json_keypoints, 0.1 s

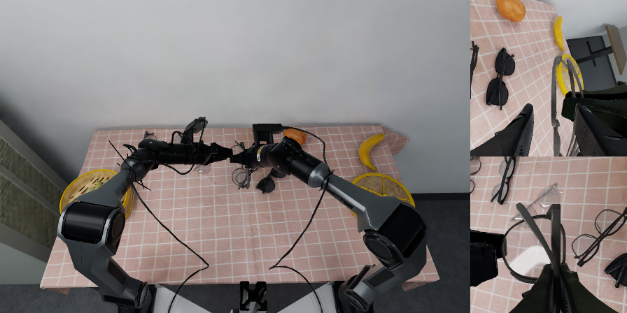R 343 -11 223, 49 36 -80, 23 -93 -28, 5. L 354 48 231, 26 -87 -41, -34 -48 81, 33. Camera -121 19 923, 56 0 -83, -1 -100 -1
{"right": {"points": [284.9, -53.7, 319.1, 340.5, 0.7, 226.9, 346.1, -22.3, 220.1]}, "left": {"points": [323.2, 152.3, 281.1, 345.5, 34.7, 252.9, 363.3, 60.4, 210.0]}}

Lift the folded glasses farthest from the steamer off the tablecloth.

{"right": {"points": [284.1, -53.0, 323.7, 341.4, 1.1, 232.7, 346.3, -18.1, 226.7]}, "left": {"points": [326.3, 143.8, 276.2, 348.4, 26.5, 247.6, 365.9, 51.3, 205.8]}}
